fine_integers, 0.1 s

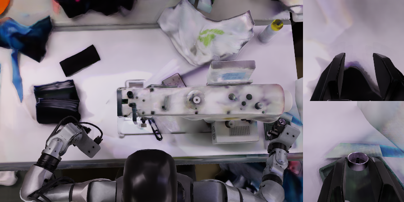R 205 -468 42, 80 -36 -49, -42 -91 -1, 25. L 161 257 48, -1 1 -100, -74 68 1, 36. Camera 125 8 1104, 15 0 -99, 0 -100 0
20520,-46781,4161,24897,-5545,14599,2462,16082,25706,4770,12583,-28675,-183,3570

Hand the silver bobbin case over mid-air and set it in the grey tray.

20644,-46835,2420,25017,-5330,14425,1184,16077,25707,4767,12560,-28673,-175,3580
